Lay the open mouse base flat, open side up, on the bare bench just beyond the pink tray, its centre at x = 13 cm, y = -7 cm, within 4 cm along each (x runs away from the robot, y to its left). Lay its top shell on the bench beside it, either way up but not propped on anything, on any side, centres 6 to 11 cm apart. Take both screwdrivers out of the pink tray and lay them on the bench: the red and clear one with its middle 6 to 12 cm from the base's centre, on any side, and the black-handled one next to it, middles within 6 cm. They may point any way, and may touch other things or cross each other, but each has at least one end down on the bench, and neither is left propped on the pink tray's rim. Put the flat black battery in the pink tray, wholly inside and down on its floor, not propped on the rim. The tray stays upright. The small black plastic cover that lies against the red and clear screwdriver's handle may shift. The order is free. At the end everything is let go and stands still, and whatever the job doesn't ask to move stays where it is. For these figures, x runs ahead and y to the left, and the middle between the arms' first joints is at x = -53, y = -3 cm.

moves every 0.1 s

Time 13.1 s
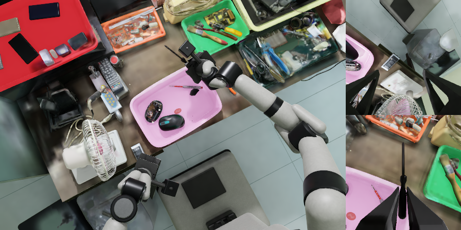C582 R509758333455580540567500574015e589701259 L474742230502600498467499406089e447654151

R490501531500514501490
R490500532501514500490e457500501
R489506528501512500490e457498500
R487514519500509501490
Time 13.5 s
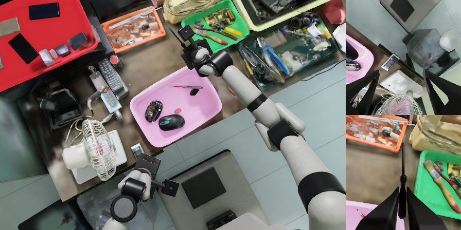C582 R508760346465580548580499559015e575700260 L474742230502600498467499406089e447654151

R489514508500504501490
R492513502
R495512503
R497514501
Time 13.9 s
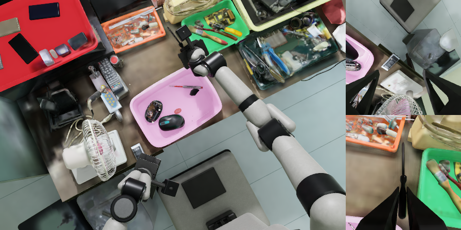C582 R507766348466580549582500557015e568698260 L474742230502600498467499406089e447654151

R496512499
R496506500
R495504500
R496504500
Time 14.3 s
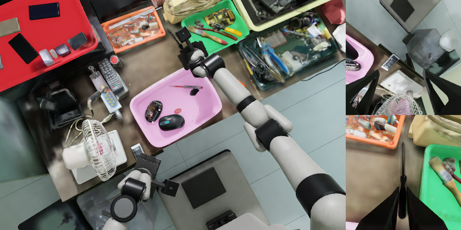C582 R507769348466580549582500557015e566697260 L474742230502600498467499406089e447654151

R497506499
R497507499
R497506500
R496505500
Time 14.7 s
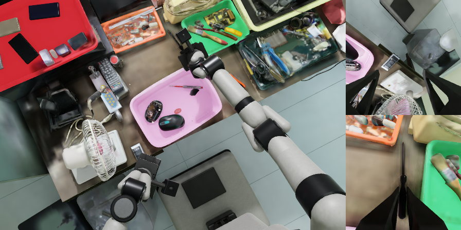C582 R507771348466580549582500557015e564696260 L474742230502600498467499406089e447654151

R496502500e496504497
R496502499e497505497
R496503497499499501514
R496506495499499500509
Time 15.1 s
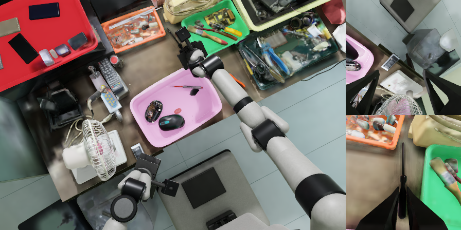C582 R506771349465579550582500557019e563697260 L474742230502600498467499406089e447654151

R499505496499499500508
R499504497
R499503497
R499504497
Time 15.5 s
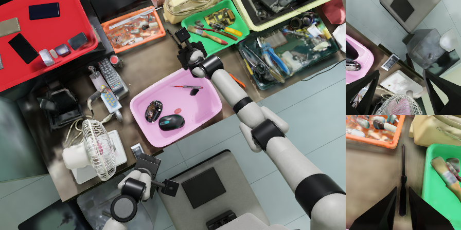C582 R506771349465579550582500557024e563697259 L474742230502600498467499406089e447654151

R500503498
R500503498
hold
hold
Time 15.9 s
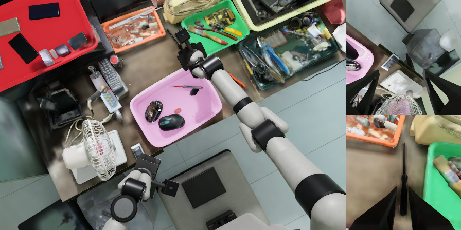C582 R506772348465580549582501557024e563697259 L474742230502600498467499406089e447654151

hold
hold
hold
R502488497
R503476494
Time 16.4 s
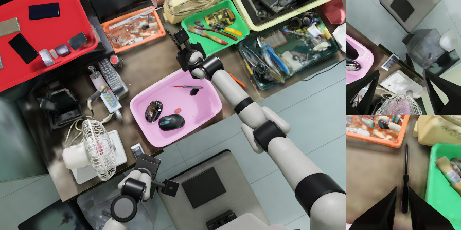C582 R504768346463580548581502559024e566698259 L474742230502600498467499406089e447654151

R509471495501496499500
R514474495501491498500
R515482489499486497500
R512486484499483498500
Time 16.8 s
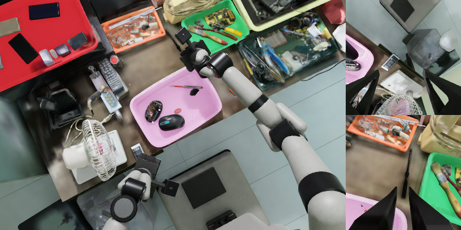C582 R507759342458580542571500571024e579700260 L474742230502600498467499406089e447654151

R511492480499481498507
R511495478500481498507
R512498475500482497507e533494500
R511497475500482498500
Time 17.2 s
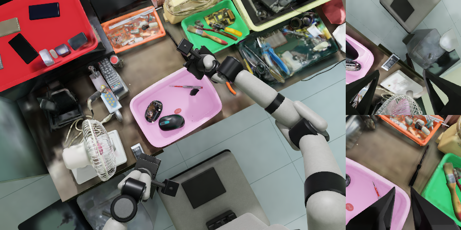C582 R509757331449581528549500587031e591697261 L474742230502600498467499406089e447654151

R511500474500481498506
R512503474500482498500
R509498488501490498500
R506495491502491499500
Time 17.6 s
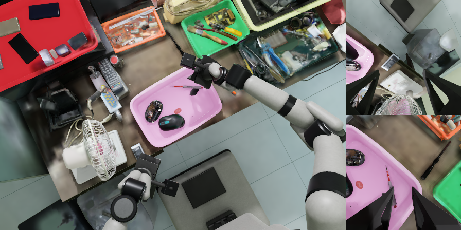C582 R512759321447583516530501595036e600694260 L474742230502600498467499406089e447654151

R504494489502489499500
R505497487501489499500
R505497494501493499500
R503496495502494500505
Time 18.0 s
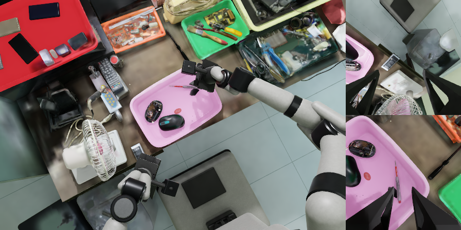C582 R513759316446584509517501598037e603691260 L474742230502600498467499406089e447654151

R501496495502494500505
R502497495501495500500
R502497497501496500500
R501496498501496500500
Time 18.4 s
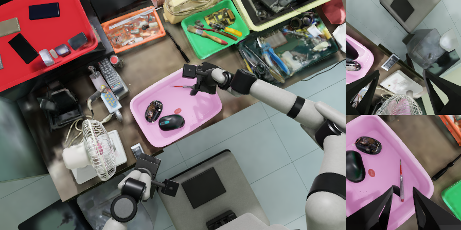C582 R514759313445584505511501599040e605690260 L474742230502600498467499406089e447654151

R501497497501496500500
R501496497502496500500
R501496498502497500500
R501496500
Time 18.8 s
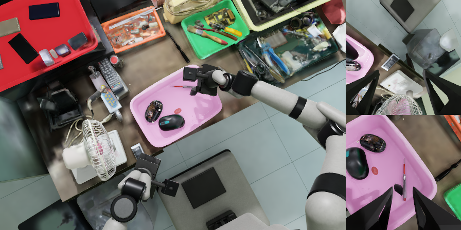C582 R514759311445584503507501600040e606689260 L474742230502600498467499406089e447654151

R500496502
R499497502
R499497502
R499497502
R500498502
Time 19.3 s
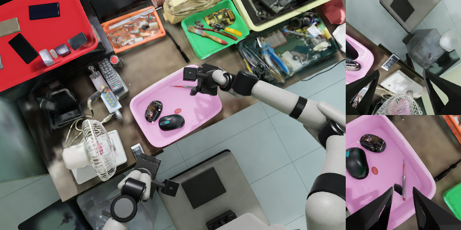C582 R514758311445584504507500600040e606689260 L474742230502600498467499406089e447654151

R500498502
hold
hold
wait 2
R496510501500500500494
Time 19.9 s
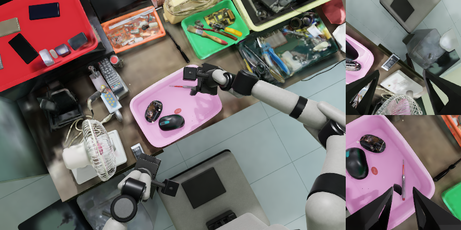C582 R514758312445584504506499600039e606689260 L474742230502600498467499406089e447654151

R491520501500500500494
R488528499499500500490
R486532494498499500494
R491530495498500500495
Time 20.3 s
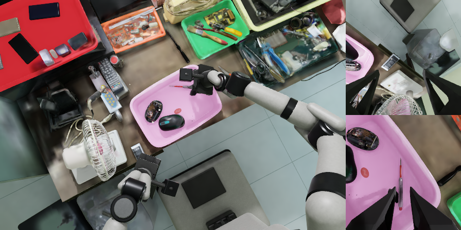C582 R511767314446584505506498600028e601693260 L474742230502600498467499406089e447654151

R494525496
R497515496
R498508497
R498503499499500500473
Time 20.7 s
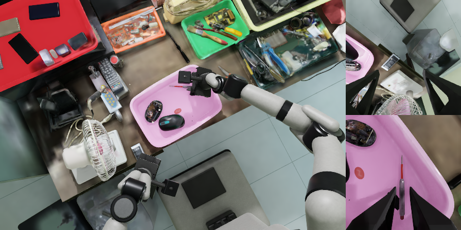C582 R511772313446584504506499600020e599696259 L474742230502600498467499406089e447654151

R498503499499500500473
R498501499500500500487
R499502499500501500491
R499501500500501500491
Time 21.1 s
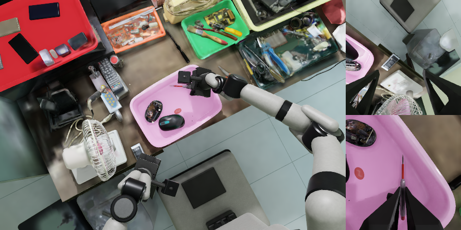C582 R510772313446584504506500600010e599696259 L474742230502600498467499406089e447654151

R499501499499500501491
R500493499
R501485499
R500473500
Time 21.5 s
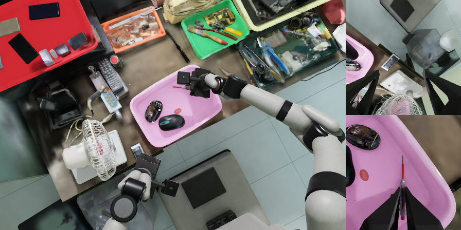C582 R509769311445584502506501600010e600695260 L474742230502600498467499406089e447654151

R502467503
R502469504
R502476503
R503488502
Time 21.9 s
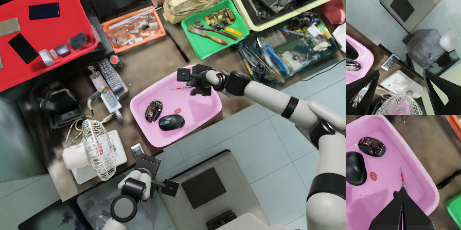C582 R509760311445584503505500600000e602691261 L474742230502600498467499406089e447654151

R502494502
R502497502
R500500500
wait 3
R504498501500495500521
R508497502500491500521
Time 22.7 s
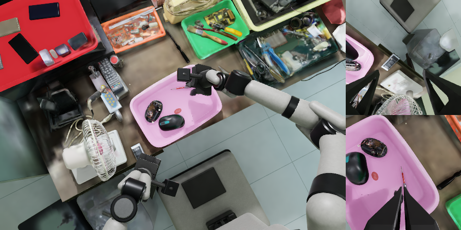C582 R509759311444583500501501600011e602690261 L474742230502600498467499406089e447654151

R509496505501491499517
R509498506501495499500
R506498503501495500522
R506499502501494500521
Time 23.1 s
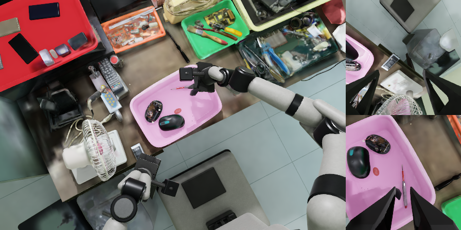C582 R511758312444583496493500600035e603688262 L474742230502600498467499406089e447654151

R509499503501493499512
R508498504500493499500
R506497503500495499500
R504498503
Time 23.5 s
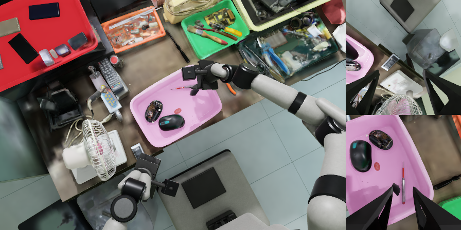C582 R513758313445583492486500599041e603686262 L474742230502600498467499406089e447654151

R502499501
R503500501
R502500501
R503500501
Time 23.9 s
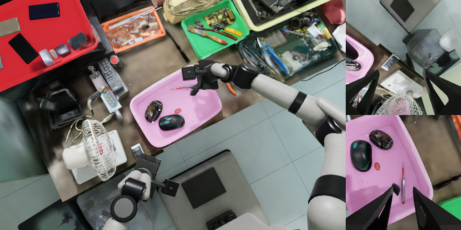C582 R513758313446583492485500599041e604686262 L474742230502600498467499406089e447654151

R502500501
hold
hold
hold
R497510500501499498492
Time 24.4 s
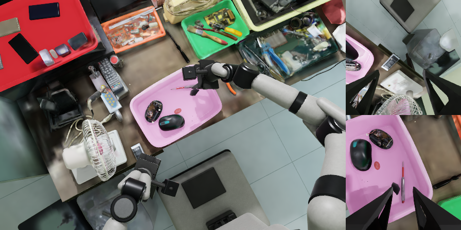C582 R514758314447584492485500599039e603686262 L474742230502600498467499406089e447654151

R495520500501499497492
R493516497500500498495
R489513494499499500493
R493515497500500499493
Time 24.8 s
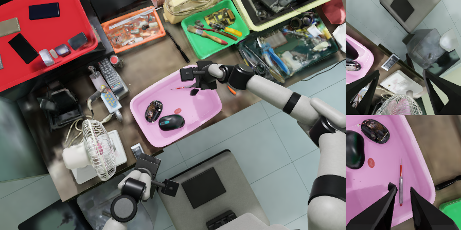C582 R513764314450586493485499599028e600688262 L474742230502600498467499406089e447654151

R495517497
R494514495
R495511497
R496510498
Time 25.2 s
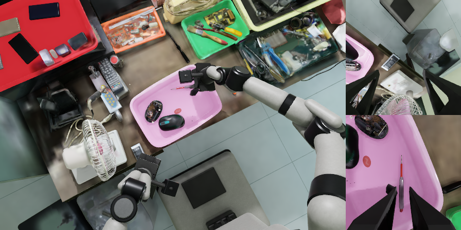C582 R513769314451587493484500599026e598690262 L474742230502600498467499406089e447654151

R496508498
R496507497
R496506498
R496507499
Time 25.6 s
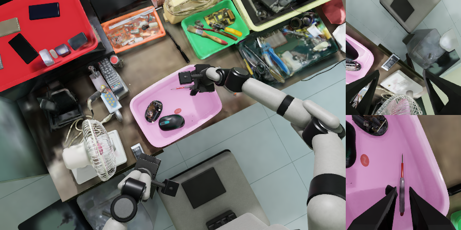C582 R513772313451587492484500599026e597692262 L474742230502600498467499406089e447654151

R496507499
R496504499
R496501499
R496500500
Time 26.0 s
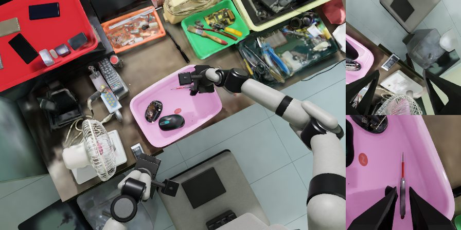C582 R513773313451587492484500599026e596692261 L474742230502600498467499406089e447654151

R497500500
R497500500
R496500500
R497500500
R498499500
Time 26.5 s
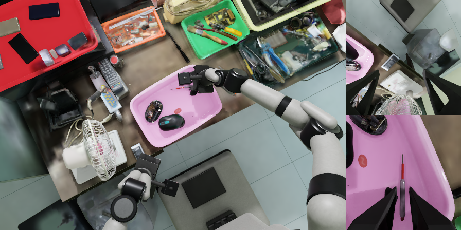C582 R512773313450586492484500599026e596693261 L474742230502600498467499406089e447654151

hold
hold
R500500500500500499474
R500500500500500499474
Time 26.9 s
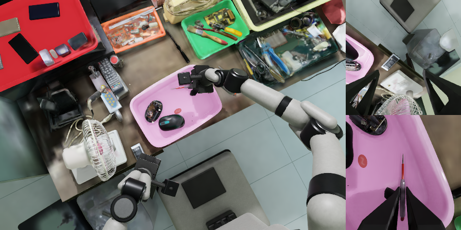C582 R512773313450586492484500599011e596693261 L474742230502600498467499406089e447654151

R499500500500500499487
R500500500500500500491
R500500500500500500491
R501500500500500500491
R501492500
R500483500
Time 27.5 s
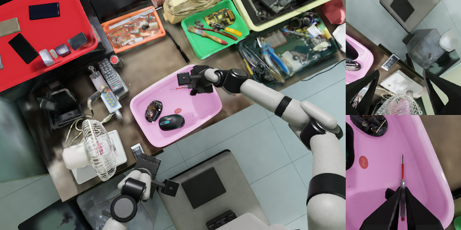C582 R511772313450586492484500599010e596692261 L474742230502600498467499406089e447654151

R500472501
R500467501
R501472501
R502479500
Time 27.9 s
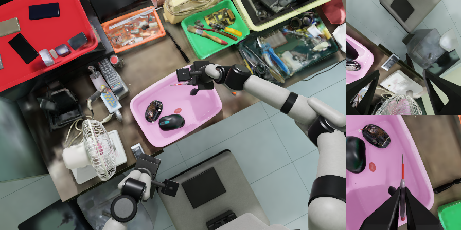C582 R511761314450586494485498599010e599687263 L474742230502600498467499406089e447654151

R503490498
R502497498
R502501497
R501500497
R501500497
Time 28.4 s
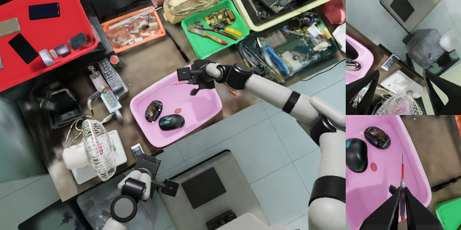C582 R511759314450586494485498599010e600686263 L474742230502600498467499406089e447654151

R501500497
hold
hold
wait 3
R497500508500508500491
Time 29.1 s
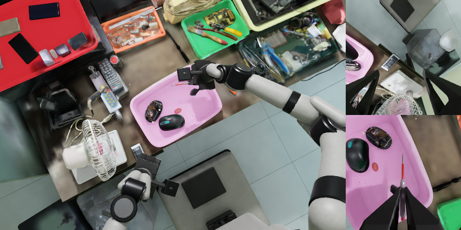C582 R512759313450587493486500599010e600686263 L474742230502600498467499406089e447654151

R494499515501516501491
R489498520502520503491
R488500516501520503491
R489503514500520503491
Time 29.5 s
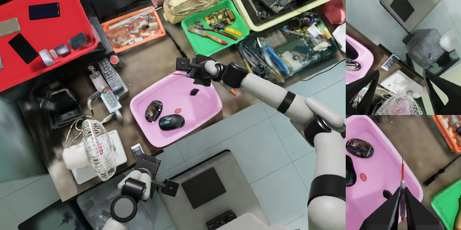C582 R509758321449585508513498599010e597690263 L474742230502600498467499406089e447654151

R489502515501520503491
R490502517501520503491
R490503516500520502491
R490504516500520502491
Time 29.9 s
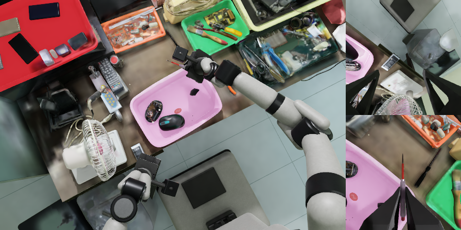C582 R506757329451584524540497592010e590696261 L474742230502600498467499406089e447654151

R489503515500520503491
R490503514500521503491
R490504514500521502491
R489504513500520502491
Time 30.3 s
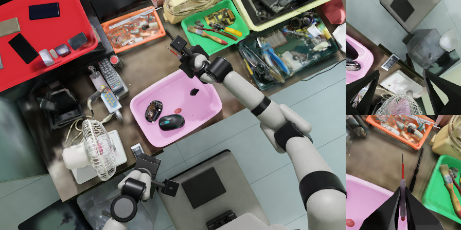C582 R504757336458582539565497576010e579702259 L474742230502600498467499406089e447654151

R489504512500519503491
R490505511500520503491
R492508510500520502491
R491512509500516502491e463507487
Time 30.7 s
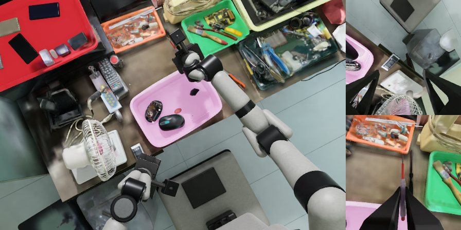C582 R502758342467580550583499556010e568705256 L474742230502600498467499406089e447654151

R492514509501512502491e466502489
R492521502500506502491
R493523497
R498519500
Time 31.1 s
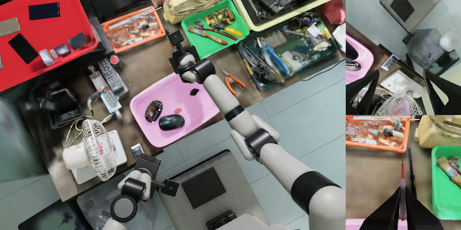C582 R500766343470580552587500549010e560705254 L474742230502600498467499406089e447654151

R500513502
R498504502e490500496
R497504501e490502495
R496507498
